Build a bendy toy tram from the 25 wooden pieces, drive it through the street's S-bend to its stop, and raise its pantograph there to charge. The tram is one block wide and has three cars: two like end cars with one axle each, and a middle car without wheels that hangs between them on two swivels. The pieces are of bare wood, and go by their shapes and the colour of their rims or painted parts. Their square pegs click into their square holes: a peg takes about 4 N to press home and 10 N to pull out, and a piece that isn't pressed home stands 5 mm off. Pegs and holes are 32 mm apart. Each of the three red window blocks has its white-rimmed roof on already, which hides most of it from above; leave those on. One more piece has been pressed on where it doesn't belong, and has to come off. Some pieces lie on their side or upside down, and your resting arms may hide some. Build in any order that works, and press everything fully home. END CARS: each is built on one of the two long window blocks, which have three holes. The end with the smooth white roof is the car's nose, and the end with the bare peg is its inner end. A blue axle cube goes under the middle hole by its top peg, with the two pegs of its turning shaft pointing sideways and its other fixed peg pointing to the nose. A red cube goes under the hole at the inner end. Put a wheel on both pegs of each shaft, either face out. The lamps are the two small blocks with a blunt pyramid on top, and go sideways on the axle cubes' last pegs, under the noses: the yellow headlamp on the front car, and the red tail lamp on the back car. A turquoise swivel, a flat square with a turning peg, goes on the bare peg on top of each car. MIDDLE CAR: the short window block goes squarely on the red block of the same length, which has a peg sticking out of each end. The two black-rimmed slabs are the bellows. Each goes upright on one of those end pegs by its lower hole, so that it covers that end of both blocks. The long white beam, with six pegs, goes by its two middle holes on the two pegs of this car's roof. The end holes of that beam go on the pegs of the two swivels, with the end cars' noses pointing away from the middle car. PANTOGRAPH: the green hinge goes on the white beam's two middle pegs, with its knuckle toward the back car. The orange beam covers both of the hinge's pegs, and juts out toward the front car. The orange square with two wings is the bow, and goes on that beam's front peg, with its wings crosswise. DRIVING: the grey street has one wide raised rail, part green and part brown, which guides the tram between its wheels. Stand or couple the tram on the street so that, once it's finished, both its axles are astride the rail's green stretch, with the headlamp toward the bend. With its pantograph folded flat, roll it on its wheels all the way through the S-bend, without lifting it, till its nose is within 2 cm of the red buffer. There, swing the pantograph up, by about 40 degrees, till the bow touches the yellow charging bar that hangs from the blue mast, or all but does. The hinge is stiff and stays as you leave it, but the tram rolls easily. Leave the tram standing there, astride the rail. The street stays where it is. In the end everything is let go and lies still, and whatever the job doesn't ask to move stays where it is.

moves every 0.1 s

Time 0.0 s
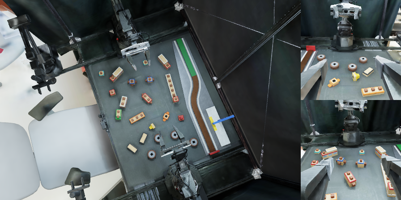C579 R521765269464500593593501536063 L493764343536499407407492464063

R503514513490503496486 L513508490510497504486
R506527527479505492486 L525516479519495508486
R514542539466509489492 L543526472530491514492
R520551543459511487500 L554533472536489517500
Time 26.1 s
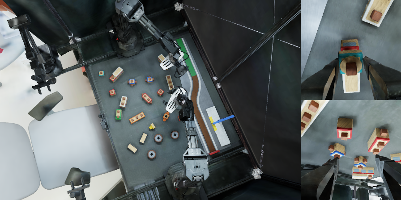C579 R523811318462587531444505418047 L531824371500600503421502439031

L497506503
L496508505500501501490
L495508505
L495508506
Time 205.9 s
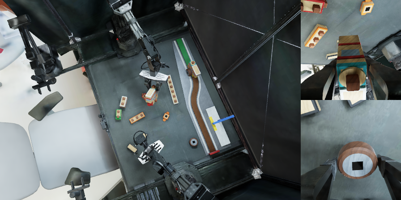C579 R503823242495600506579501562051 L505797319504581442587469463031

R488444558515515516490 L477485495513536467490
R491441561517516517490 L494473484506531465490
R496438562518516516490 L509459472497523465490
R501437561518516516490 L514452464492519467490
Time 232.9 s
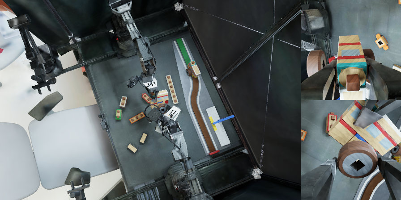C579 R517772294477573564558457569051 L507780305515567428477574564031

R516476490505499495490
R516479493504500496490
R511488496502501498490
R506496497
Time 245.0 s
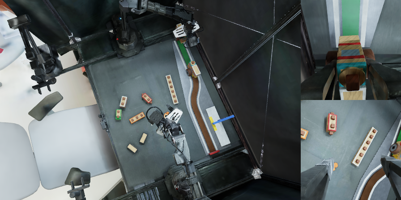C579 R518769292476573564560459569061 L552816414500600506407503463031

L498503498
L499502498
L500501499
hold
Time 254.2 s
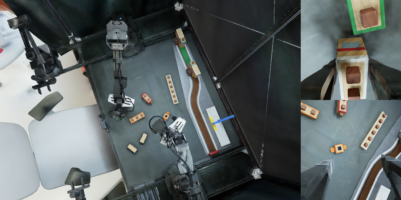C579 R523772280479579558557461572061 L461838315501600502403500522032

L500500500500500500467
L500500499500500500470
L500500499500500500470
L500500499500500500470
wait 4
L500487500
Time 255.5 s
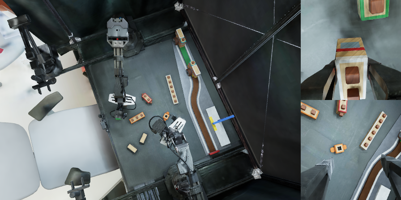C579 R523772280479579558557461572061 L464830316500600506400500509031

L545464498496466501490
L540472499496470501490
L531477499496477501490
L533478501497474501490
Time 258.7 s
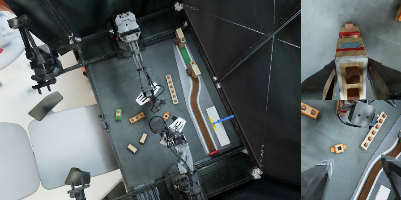C579 R523772280479579558557461572061 L497826321499600501428500430031

L499505500
L498505500
L499506500
L498506501
L498506501
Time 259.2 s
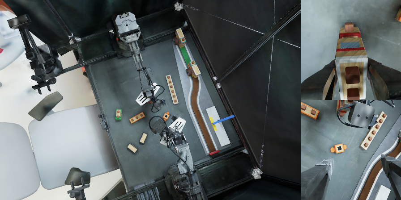C579 R523772280479579558557461572061 L497827321499600501428500430031

L498505500
L499507500
L498509501
L498512502502500501490
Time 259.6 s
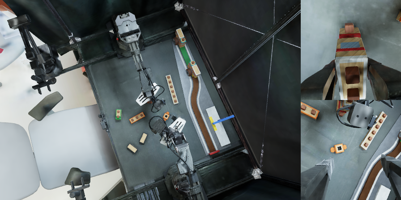C579 R523772280479579558557461572061 L497828321499600501428500430031

L498514503503500501490
L498514503503500501490
L497518505504501502490
L500500500500500500490
L500500500500500500490
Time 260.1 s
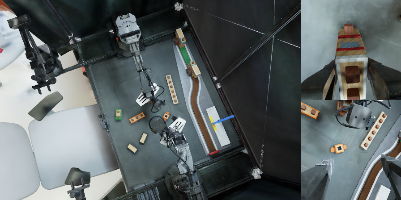C579 R523772280479579558557461572061 L496829321499600502428501430031

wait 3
L499505501
L499509503502501501490
L499510504
L498513505504500501490
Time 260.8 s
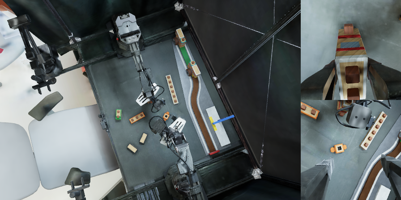C579 R523772280479579558557461572061 L496830321499600502428501430031

L497516506504501501490
L497515507504501501490
L498512506504501501490
L498511505503500501490
L499508503
L499504501501501500490
L499502500500501500490
L499500498
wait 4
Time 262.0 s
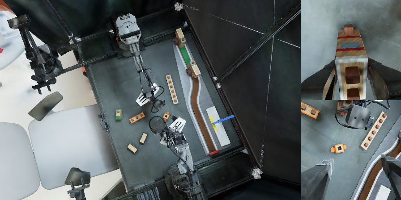C579 R523772280479579558557461572061 L496831321499600503428501430031

R490512498498489494487 L500489500
R479524496495478487487 L500477500
R467538489492465480492 L499465503498500499490
R460546484490457476500 L498456505495500498490
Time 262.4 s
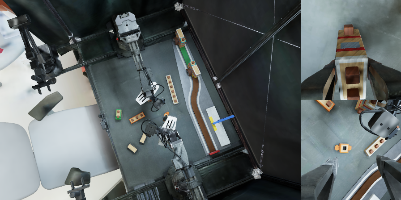C579 R515781278478586546525459588049 L496825323498600504428502430031

R459549479490452476500 L497457509493500498490
R460548475490450477500 L495462513494500498490
R463546471490450479500 L495477510496500499490
R466545468490449480500 L497488505
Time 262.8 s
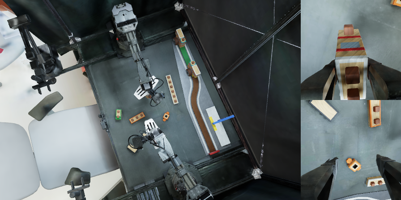C579 R500799269483596520456474586049 L495814326500600499428499430031

R470542467490451482500 L498496502
R473540467491453484500 L499497502
R480534473493462488500 L499497501
R485530479494470490500 L499496501
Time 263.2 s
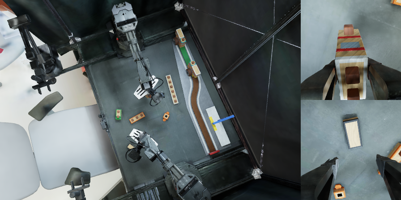C579 R491814258494600502415494552049 L495814326500600498428499430031

R492526489497483493500 L498498501
R495524496500493495500
R498514500501498498500
R501506499
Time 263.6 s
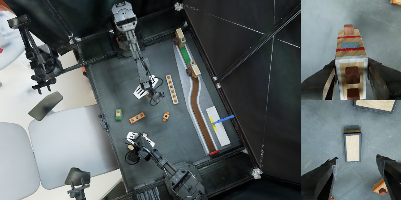C579 R488821256499600501409499542049 L495813326500600498428499430031

R503501498
R504500498
R504500498
R503499499
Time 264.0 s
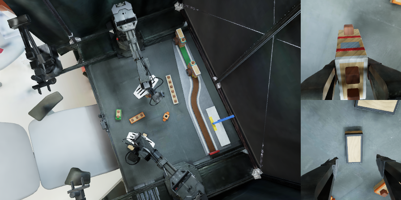C579 R489822256499600500409499542049 L495813326500600498428499430031

R501498500
R501498500
hold
hold
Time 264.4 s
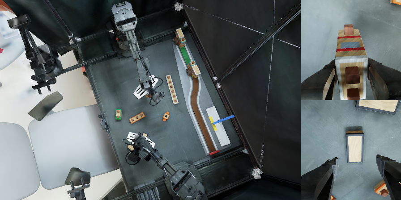C579 R489822256500600500409499542049 L495813326500600498428499430031

hold
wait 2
R500511500
R500522500
R499531500
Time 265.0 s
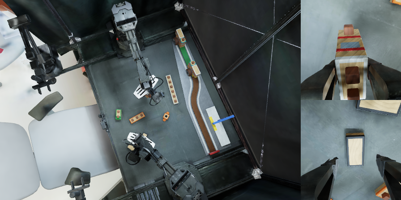C579 R489825256499600501409499542049 L495813326500600498428499430031

R500535500
R500532500
R500527500
R500517500
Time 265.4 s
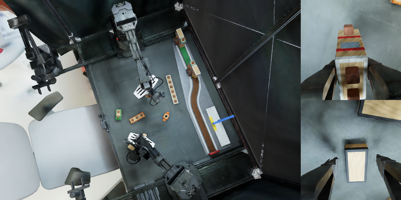C579 R489835256499600501409499542049 L494813326500600498428499430031

R500509500
R501504500
R501503499
R501503499500500499460
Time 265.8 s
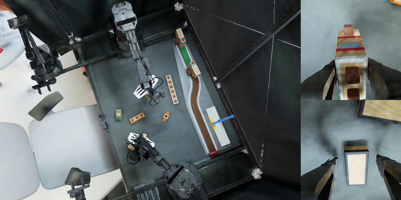C579 R489836256499600501409499542042 L494813326500600498428499430031

R501503499500500499460
R501502499500500500465
R501502499500500500470
R501502500500500500470
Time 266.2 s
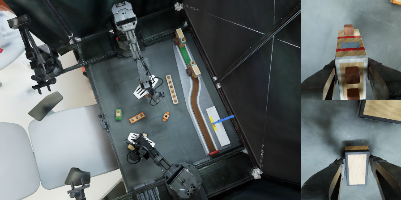C579 R489836256499600501409499542030 L494813326500600498428499430031

R501502499500500499470
hold
R501502499
R501502499
R501502499
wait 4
R500489500
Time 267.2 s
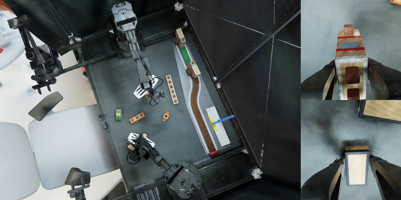C579 R489836256500600501409499542030 L494813326500600498428499430031

R500476501500500500490
R500460507505497502490
R498450514511494505490
R502438524519488506490 L509493488493504497490
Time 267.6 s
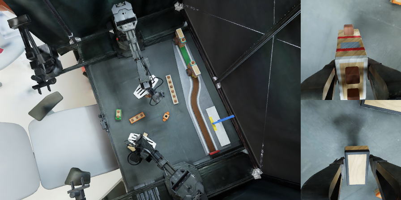C579 R491824257498600507407496537030 L495813326500600497428498431031

R505429530526484507490 L517485476486507493490
R510422531531482506490 L525472462478511489490
R515421530533482505490 L531462453473513486490
R520424525534484503490 L526453447471516485490
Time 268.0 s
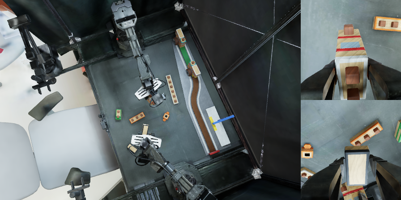C579 R494798266486591540403480511031 L502806313510596473418492443031

R523425521534486502490 L518448444470519484490
R522434515530488500490 L503451447474521486490
R521442512527490498490 L492456451478522488490
R517460510521492496490 L488464461483518491490
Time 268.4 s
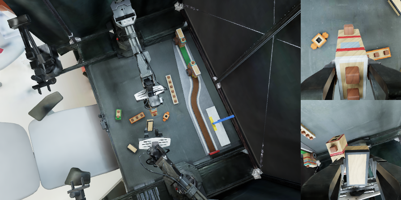C579 R501776270477572566403480489031 L503792297513582445405494468031

R514473510517494495490 L486469467486515493490
R508493512510495494490 L492479479491508496490
R504507514505496492490 L496487487495503498490
R501509511503498494490 L499492493497501499490
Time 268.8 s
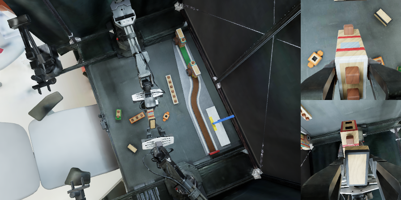C579 R503774273477566572403488481031 L501787292511577437403495478031

R500505507501499497490 L498493493
R500501504 L499494494
R500500503 L499494494
R500500504 L500496495
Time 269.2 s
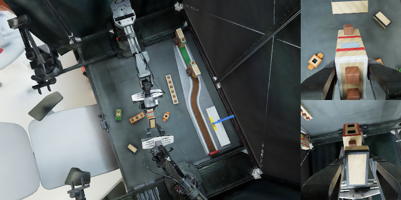C579 R503775274478566572403489480031 L500785291511576436403495478031

R500499504 L500498497
R500499503
R499498502 L499502499
R499498501 L499503499
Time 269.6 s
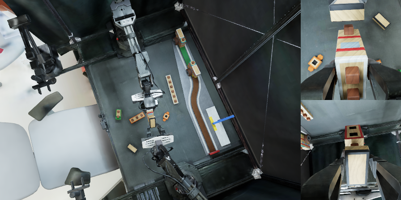C579 R503776274478566572403490480031 L500785290511576435402496478031

R499498501
R500497501
R500498501
R499498501
R500498500
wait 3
R500502502501499499490
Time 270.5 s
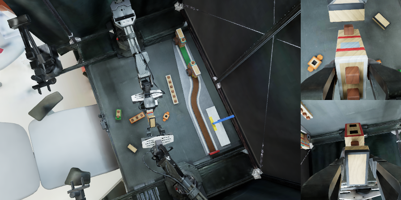C579 R503775275478566572403490480031 L500785290511576436402496479031

R499504503501498497490
R499505505500498497490
R499508505500499497490
R499507505
